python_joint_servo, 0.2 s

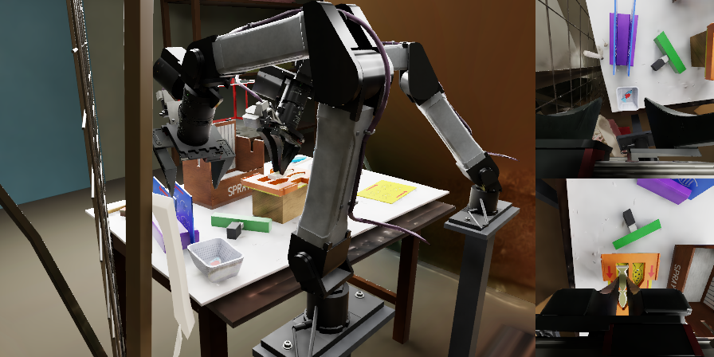R joints 43 129 125 -64 -22 -47, 339 62 133, -1 51 -86, 100 6 2, 14. L joints 5 80 69 -50 9 16, 315 321 163, 49 -11 -87, -22 -97 0, 85. Camera -345 777 427, 68 -67 -31, -71 -71 -1
right.servo_j([0.747, 2.254, 2.181, -1.122, -0.393, -0.816])
right.gripper.move(0.014)
left.servo_j([0.087, 1.404, 1.212, -0.877, 0.152, 0.274])
left.gripper.move(0.085)

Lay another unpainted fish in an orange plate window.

right.servo_j([0.746, 2.241, 2.132, -1.087, -0.396, -0.825])
right.gripper.move(0.009)
left.gripper.move(0.084)
